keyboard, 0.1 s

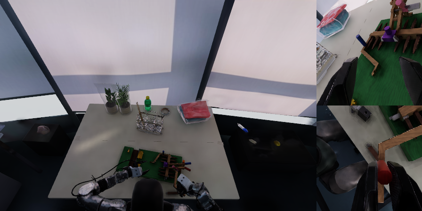R 148 953 247, -52 81 28, 59 11 80, 12. L -44 947 369, 85 26 46, 30 48 -82, 51. Camera 1073, 2 73 69, 100 -3 0

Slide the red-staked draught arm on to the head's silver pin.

R> a14 f3 w7 i1 q3 x12
